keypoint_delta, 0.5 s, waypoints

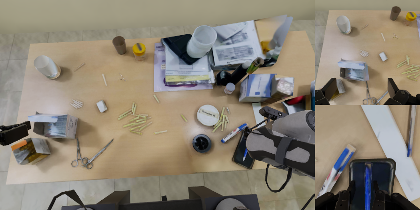R 423 802 98, 0 100 0, 91 0 -42, 36. L -380 452 90, -2 87 49, 100 -1 6, 88. Camera 839, 0 95 31, 100 0 0

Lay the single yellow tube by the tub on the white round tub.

R317471562497500465506500534
